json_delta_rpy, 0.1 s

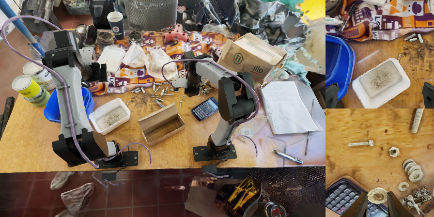R 297 -147 89, 4 0 -100, 98 -20 4, 20. L 279 274 293, 45 -1 -89, 1 -100 2, 90. Camera -179 25 874, 45 -3 -89, -7 -100 0

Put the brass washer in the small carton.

{"right": {"position": {"x": -15.9, "y": 13.5, "z": 15.8}, "rotation": {"roll": 0.4, "pitch": -0.5, "yaw": 3.5}, "grip": 0.20}}
